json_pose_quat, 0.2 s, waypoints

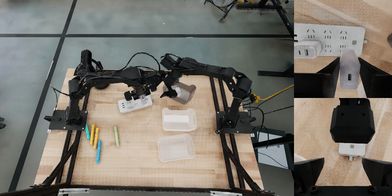R 151 -42 142, -24 52 -82, 92 40 -2, 70. L 126 55 119, 8 -12 -99, 34 -93 14, 28. Camera -262 26 923, 43 0 -90, 2 -100 1
{"right": {"position": [0.151, -0.042, 0.142], "rotation": [0.256, -0.525, -0.797, -0.156], "gripper": 0.070}, "left": {"position": [0.126, 0.055, 0.119], "rotation": [0.065, 0.982, 0.176, 0.027], "gripper": 0.028}}

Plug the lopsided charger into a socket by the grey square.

{"right": {"position": [0.154, -0.050, 0.140], "rotation": [0.242, -0.531, -0.798, -0.147], "gripper": 0.071}, "left": {"position": [0.127, 0.055, 0.111], "rotation": [0.035, 0.986, 0.164, 0.021], "gripper": 0.000}}
